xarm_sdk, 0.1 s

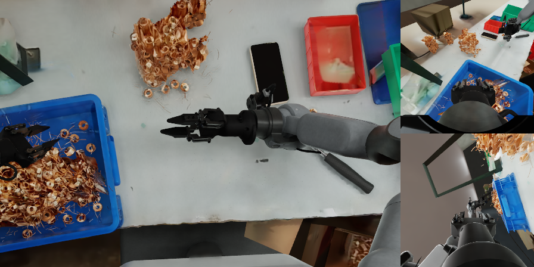R 336 66 216, -3 92 38, -31 36 -88, 49. L 343 336 138, 35 -46 -82, -79 -61 0, 37. Camera 161 8 1245, 15 -1 -99, -5 -100 0
right.set_servo_cartesian([336.5, 65.5, 216.1, -66.4, 15.8, 8.7])
right.set_gripper_position(464)
left.set_servo_cartesian([343.0, 335.7, 137.7, 179.8, -35.1, -52.1])
left.set_gripper_position(349)

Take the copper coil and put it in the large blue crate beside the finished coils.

finish()
